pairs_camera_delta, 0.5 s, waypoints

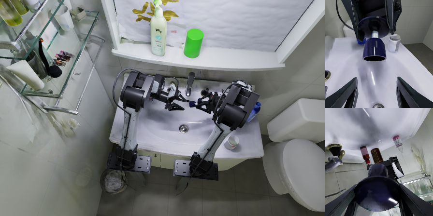R 195 -23 955, -83 7 56, -41 59 -69, 56. L 113 -20 997, 93 35 10, -26 83 -48, 54. Camera 1031, 2 -48 -88

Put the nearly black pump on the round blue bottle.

R: position x=+84 y=+42 z=-78 rotation rx=+12.1 ry=+12.1 rz=-41.9 grip=-37 | L: position x=+139 y=+24 z=-1 rotation rx=+2.6 ry=-4.6 rz=+3.8 grip=+19
